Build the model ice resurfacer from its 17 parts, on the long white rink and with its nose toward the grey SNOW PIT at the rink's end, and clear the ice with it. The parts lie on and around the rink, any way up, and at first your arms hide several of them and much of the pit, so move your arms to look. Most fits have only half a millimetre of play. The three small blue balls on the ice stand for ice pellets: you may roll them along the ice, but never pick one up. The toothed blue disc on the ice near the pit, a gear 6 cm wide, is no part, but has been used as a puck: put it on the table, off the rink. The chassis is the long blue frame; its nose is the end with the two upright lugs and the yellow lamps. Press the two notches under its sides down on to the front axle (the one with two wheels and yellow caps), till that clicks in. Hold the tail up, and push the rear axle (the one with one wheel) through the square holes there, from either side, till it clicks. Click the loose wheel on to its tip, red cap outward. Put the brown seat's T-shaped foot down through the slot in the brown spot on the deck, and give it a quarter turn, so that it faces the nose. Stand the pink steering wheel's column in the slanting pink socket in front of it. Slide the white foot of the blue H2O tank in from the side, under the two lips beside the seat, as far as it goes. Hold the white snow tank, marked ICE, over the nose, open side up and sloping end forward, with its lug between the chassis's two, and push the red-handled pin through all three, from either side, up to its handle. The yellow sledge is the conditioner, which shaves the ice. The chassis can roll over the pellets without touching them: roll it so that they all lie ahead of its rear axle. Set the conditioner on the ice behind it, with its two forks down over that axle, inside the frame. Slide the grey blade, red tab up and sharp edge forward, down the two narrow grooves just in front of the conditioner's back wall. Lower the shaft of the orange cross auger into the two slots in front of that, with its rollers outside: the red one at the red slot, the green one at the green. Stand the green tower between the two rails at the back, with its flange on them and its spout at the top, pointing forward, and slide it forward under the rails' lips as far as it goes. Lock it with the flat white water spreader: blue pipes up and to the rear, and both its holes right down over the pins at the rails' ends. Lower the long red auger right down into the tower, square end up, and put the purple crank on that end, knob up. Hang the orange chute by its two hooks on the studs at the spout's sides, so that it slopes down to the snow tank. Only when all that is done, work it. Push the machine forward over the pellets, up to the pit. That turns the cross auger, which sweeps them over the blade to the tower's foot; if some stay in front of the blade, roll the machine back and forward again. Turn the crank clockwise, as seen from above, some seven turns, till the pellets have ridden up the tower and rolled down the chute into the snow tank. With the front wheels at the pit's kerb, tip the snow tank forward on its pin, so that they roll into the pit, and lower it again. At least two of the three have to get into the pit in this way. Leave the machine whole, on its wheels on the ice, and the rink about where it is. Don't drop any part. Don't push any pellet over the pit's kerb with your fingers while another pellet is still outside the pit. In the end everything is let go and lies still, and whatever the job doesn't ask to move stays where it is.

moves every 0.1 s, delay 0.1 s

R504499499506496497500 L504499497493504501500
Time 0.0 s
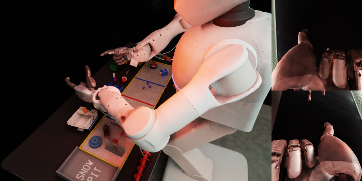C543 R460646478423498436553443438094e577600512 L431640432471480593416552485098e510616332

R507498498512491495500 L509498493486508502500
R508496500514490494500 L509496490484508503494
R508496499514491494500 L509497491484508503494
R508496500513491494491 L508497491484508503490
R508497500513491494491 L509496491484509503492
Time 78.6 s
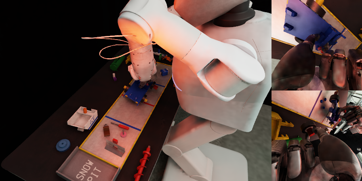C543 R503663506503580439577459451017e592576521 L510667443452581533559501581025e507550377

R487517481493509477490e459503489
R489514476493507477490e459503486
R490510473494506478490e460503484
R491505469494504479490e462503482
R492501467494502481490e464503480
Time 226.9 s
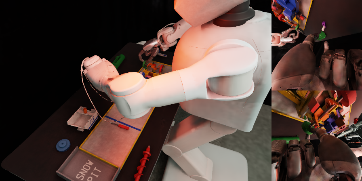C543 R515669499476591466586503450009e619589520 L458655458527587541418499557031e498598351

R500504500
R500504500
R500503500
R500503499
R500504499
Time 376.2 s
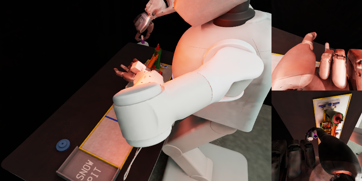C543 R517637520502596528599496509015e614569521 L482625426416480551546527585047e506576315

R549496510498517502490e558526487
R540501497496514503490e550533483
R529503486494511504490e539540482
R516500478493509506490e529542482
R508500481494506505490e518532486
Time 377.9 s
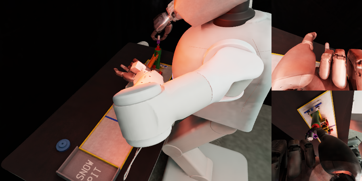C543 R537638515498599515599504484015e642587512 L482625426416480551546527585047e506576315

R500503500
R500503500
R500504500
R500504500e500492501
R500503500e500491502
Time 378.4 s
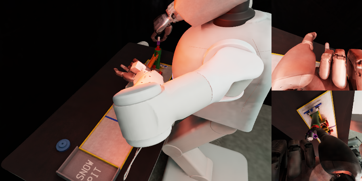C543 R537640515498599515599504484015e642585512 L482625426416480551546527585047e506576315

R500504500
R500504500
R500504500
hold
R500502500
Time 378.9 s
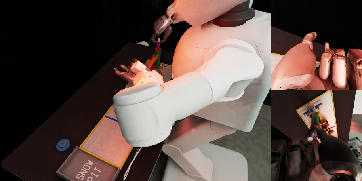C543 R537642515498599515599504485015e642583513 L482625426416480551546527585047e506576315

R500503500
R500502500
R500502500
Re499494501
R500500500
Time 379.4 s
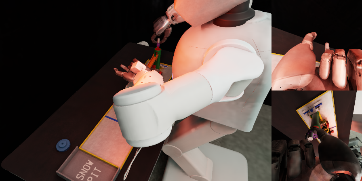C543 R537642515498599515599505485015e641583513 L482625426416480551546527585047e506576315

hold
R500499500
hold
hold
hold
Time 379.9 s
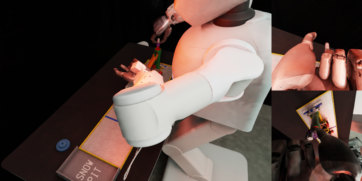C543 R537642515498599515599504485015e641582513 L482625426416480551546527585047e506576315

R500500500500500501517
R500500500500500501517
R500500500500500500513
hold
hold
hold
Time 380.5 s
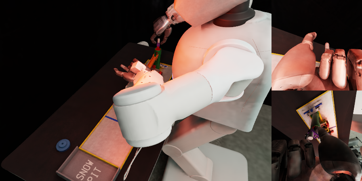C543 R537642515498599515599504485027e641582513 L482625426416480551546527585047e506576315

hold
R500495500
R500491499
R500491498
R500492498
R500493499
R501494499
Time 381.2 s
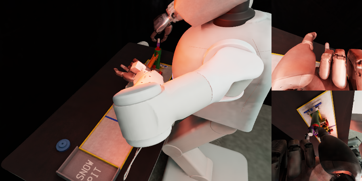C543 R537638514498599515599504485027e642582513 L482625426416480551546527585047e506576315

R501495499
R500496499 L500500500500500500480
R500495499 L500500500500500500480
R500495499 L500500500500500500493
R500496499
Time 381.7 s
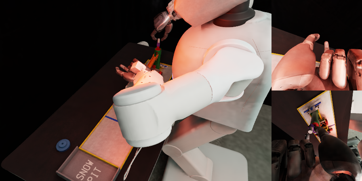C543 R537635514498599515599504485027e642582513 L482625426416480551546527585028e506576315

R500496499
R500497499e500495501
R500497499e500494501
R501497499
R500497499
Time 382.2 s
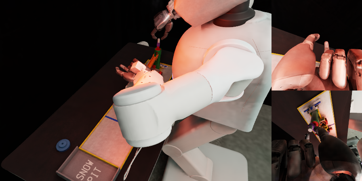C543 R537633513498599515599505485027e643581513 L482625426416480551546527585028e506576315

R500497499
R500496499
R500496499
R500496499
R500497499
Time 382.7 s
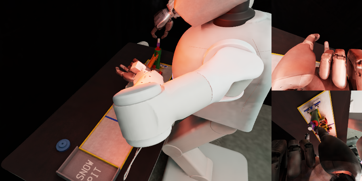C543 R537632513498599515599504485027e643581513 L482625426416480551546527585028e506576315

hold
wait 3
Le500500500
L498499500500501501500e500500499
L497498500499501504500e501499499
L496497499499501506500e500499499
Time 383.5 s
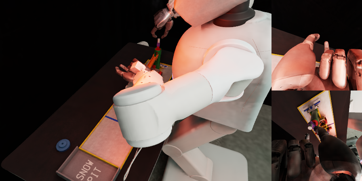C543 R537631513498599515599504485027e643581513 L482625426417478552546528584028e506576314

L494496499499501507500e501498499
L493494498498502508500e501498498
L493494498498502510500e502497497
L492494498498502512500e501498498
L491493497497503513500e502497498
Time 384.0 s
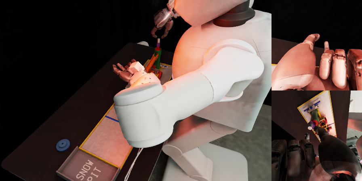C543 R537631513498599515599504485027e643581513 L478622425424466556543539582028e506574313

L491492496496503515500e502496497
L491492496495503516500e502497497
L491492496495503517500e502497497
L491492495495503518500e502496497
L491493495494503519500e502496497
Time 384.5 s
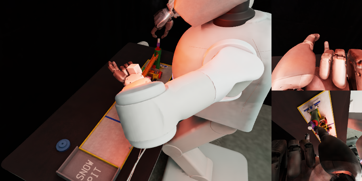C543 R537631513498599515599504485027e643581513 L474618423440451563534556576028e507573312

L492493495493503520500e503496496
L492494494493504520500e503496496
L493495493492504521500e503496496
L494496492491504522500e504496496
L494497491491504523500e504496496
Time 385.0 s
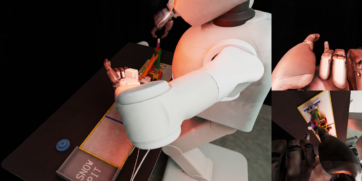C543 R537631513498599515599504485027e643581513 L470614420467442574513575564028e509571310

L494498491491504523500e503496496
L495500490490504524500e504496496
L496502489489505524500e504496495
L496504488489505524500e504496495
L496505487489505524500e504497496
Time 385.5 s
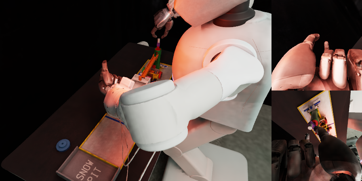C543 R537631513498599515599504485027e643581513 L468615414503452588477585547028e511568308

L496507487489505524500e504497496
L496509485488505524500e504497496
L496511484488505524500e505497495
L496512483488506523500e504497495
L497513481487507522500e505497495
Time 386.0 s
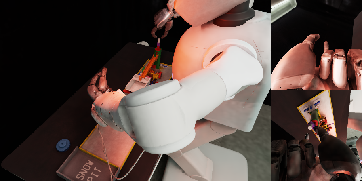C543 R537631513498599515599504485027e643581513 L467620406529481594444576533028e514566305

L496514480487507523500e505497495
L495516479487507522500e504497496
L496517478487507521500e505497496
L496517476487507520500e505498495
L496518475487507519500e505498495
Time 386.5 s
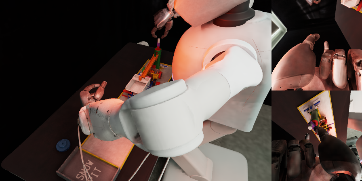C543 R537631513498599515599504485027e643581513 L465629394543520588421555526028e516565303

L495518474487508518500e504498496
L495518473487508517500e504498496
L495518473487508516500e504498496
L495517472487508515500e504499496
L495516471487508514500e504499496
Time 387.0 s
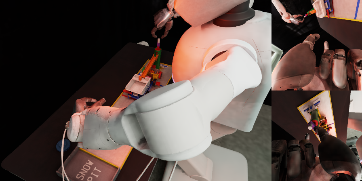C543 R537631513498599515599504485027e643581513 L463640379543555571410534528028e518564301

L495516471488508513500e504499497
L496515472488508512500e503499497
L496514473489507510500e504499497
L496512474490507509500e503500497
L496511474490507508500e503500497
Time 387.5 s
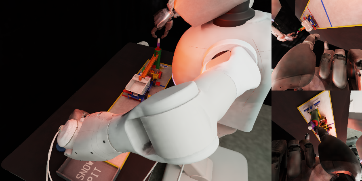C543 R537631513498599515599504485027e643581513 L461648364538578550409522536028e520564299

L496510476490506507500e503500498
L497509478491505506500e503499498
L497508480493505506500e502499498
L498506483494504505500e502500498
L499505486495503503500e502500498
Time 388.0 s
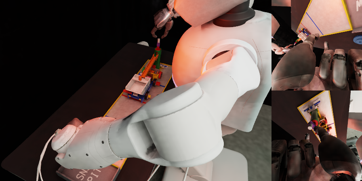C543 R537631513498599515599504485027e643581513 L459653352533588533411518542028e521564298

L498504488496503503500e501500499
L499503492497502502500e501500500
L499501496e500500500
L500501498e500500500
hold
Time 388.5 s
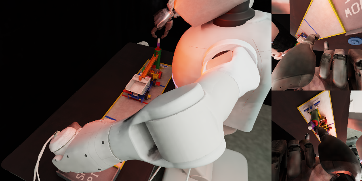C543 R537631513498599515599504485027e643581512 L459654348531591528411517543028e522563298

hold
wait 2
R502499502498500501500e503500498
R506495505494501503500e510500493
R512489510490503506500e518499488
R519482517489504508500e525496482
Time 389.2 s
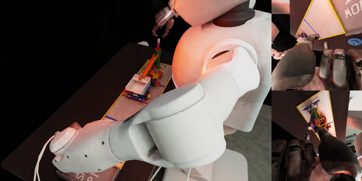C543 R539629514494599509598507483027e646581510 L459654348531591528411517543028e522563298

R524475524490505510500e528491478
R528470527493504510500e527485477
R528469526497503509500e523482478
R524473521499503507500e518483482
R516482512500502504500e510488488
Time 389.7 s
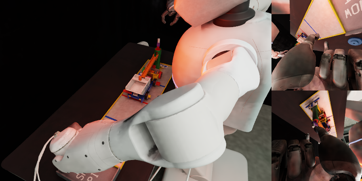C543 R553613528476597497594523475027e659575500 L459654348531591528412517543028e522563298

R506494504e504495495
hold
hold
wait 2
R496505500498499500500e496498504
R487519500494498500500e487494514
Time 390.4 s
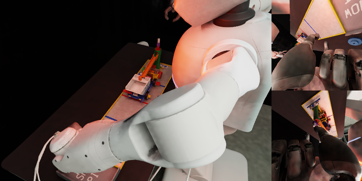C543 R554612529474597496594524474027e658572500 L459654348531591528412517543028e522563298

R477539498489498500500e475491525
R473559496484500498500e464491533
R475575494482502496500e454496535
R481585491484504495500e450504533
R490588489486506494500e450511528
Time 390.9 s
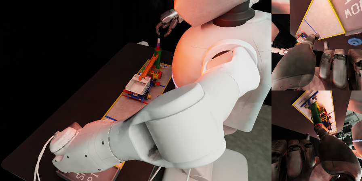C543 R542645527477593470593512466027e642571513 L459654348531591528412517543028e522563298

R500582488489507493500e456516520
R505567488493506493500e466517513
R505541492497504496500e480512506
R502514496e492504502
R500502500
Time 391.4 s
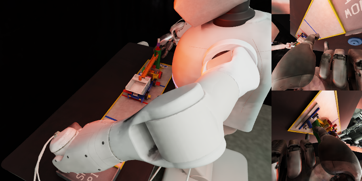C543 R543674523482591462590499457027e625576520 L459654348531591528412517543028e522563298

hold
hold
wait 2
R499503498
R499506497
R499506498
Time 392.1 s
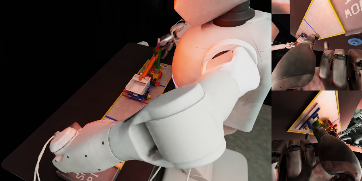C543 R542674522482591462590500457027e624577521 L459654348531591528412517543028e522563298

R499506498
R499506498
R500505499
R500504499
R499504499
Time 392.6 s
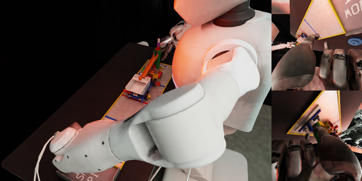C543 R542677522482591462590500457027e623578521 L459654348531591528412517543028e522563298

R499504499
R500503499
R500502499
R500503499
R500504499
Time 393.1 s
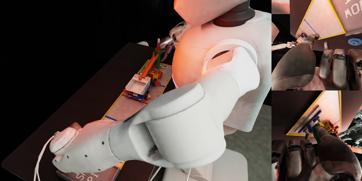C543 R542679521482591462590500457027e621578521 L459654348531591528412517543028e522563298

R500504499
R499503499
R499503499
R500504499
R500504499
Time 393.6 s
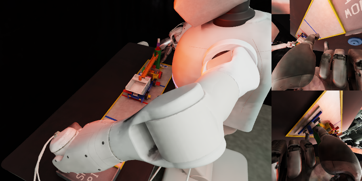C543 R541680520482591462590500457027e620579522 L459654348531591528412517543028e522563298

R500503499
R500501500500500499471
R500500501500500499471
R500500500500499500490
R500500500500499500490
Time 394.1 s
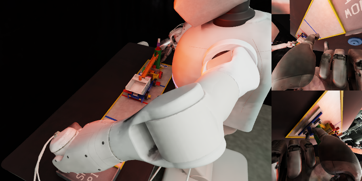C543 R541681520483591461590499457012e620580522 L459654348531591528412517543028e522563298

R500500500500500500490
hold
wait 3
R498500495
R496500489
R495500487
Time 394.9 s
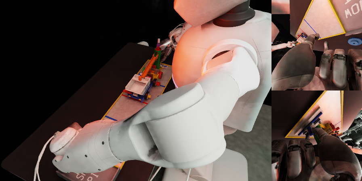C543 R541681518483591462590499457012e620580522 L459654348531591528412517543028e522563298

R495500488
R495500487
R495500487500501500490
R495500487
R495499487
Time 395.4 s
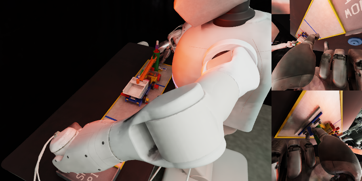C543 R538681512482591462590499456012e619580522 L459654348531591528412517543028e522563298

R496499488
R495500488
R494501487
R494500486
R496500491
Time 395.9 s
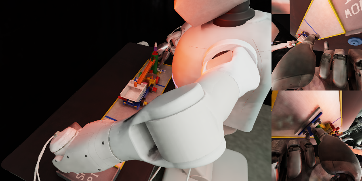C543 R535681505482591462590499456012e618580522 L459654348531591528412517543028e522563298

R496500491
R495500488
R494500486
R496500491
R495500491
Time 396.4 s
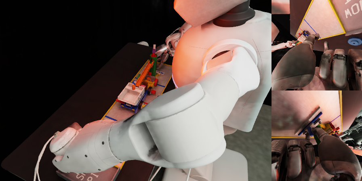C543 R533681500482591462590499456012e616581522 L459654348531591528412517543028e522563298

R494500488
R494500486
R496500490
R496500490
R494500488
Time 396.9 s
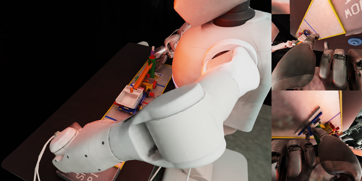C543 R530681495482591462590499456012e614582522 L459654348531591528412517543028e522563298

R494500486
R496500491
R496500491
R494500488
R494500486
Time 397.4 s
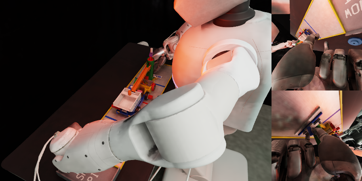C543 R527681489482591462590499456012e612583522 L459654348531591528412517543028e522563298

R496500491
R496500491
R495500488
R494500486
R496500491
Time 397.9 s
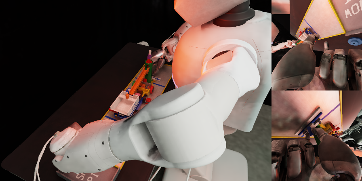C543 R525681483482591462590499456012e609585522 L459654348531591528412517543028e522563298

R496500490
R494500488
R494500486
R496500491
R496500490
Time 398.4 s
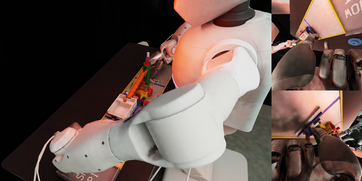C543 R522681478482591462590499456012e605586522 L459654348531591528412517543028e522563298

R495500488
R494500486
R496500491
R496500490
R495500488
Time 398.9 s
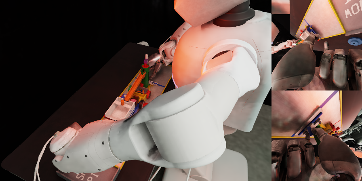C543 R519681473482591462590500456012e602588522 L459654348531591528412517543028e522563298

R494500486
R496500491
R496500490
R495500488
R495500486
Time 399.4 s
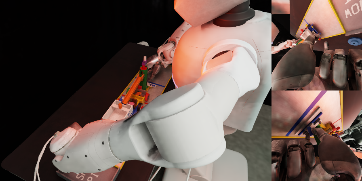C543 R517681468482591462590499456012e598590521 L459654348531591528412517543028e522563298

R496500491
R496500490
R495500488
R494500486
R496500491
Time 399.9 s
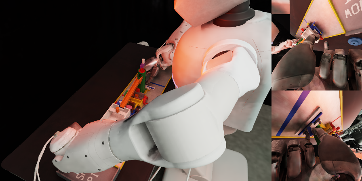C543 R514681462482591462590499456012e594592520 L459654348531591528412517543028e522563298

R496500491
R495500488
R494500486
R496500490
R496500490
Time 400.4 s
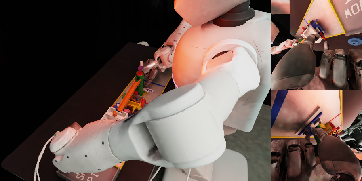C543 R511681456482591462590499456012e589594518 L459654348531591528412517543028e522563298

R495500489
R495500487
R496500491
R496500490
R495501488
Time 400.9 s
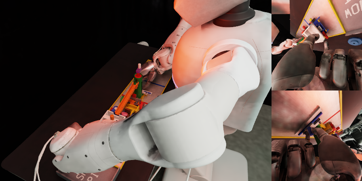C543 R509681451482591462590500456012e586596517 L459654348531591528412517543028e522563298

R494500486e495509495
R496500491e498508497
R496500491
R495500489
R495500486
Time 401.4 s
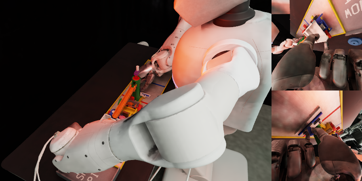C543 R506681445482591462590499456012e583599515 L459654348531591528412517543028e522563298

R496500490
R496500491
R495501490
R495500488
R496500490
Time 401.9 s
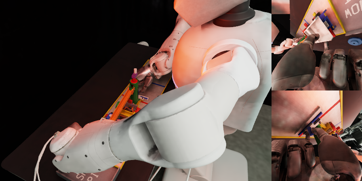C543 R503681440482591462590500456012e580603512 L459654348531591528412517543028e522563298

R497500491
R497501491e518527493
R497501492e522531491
R500503493
R498501493
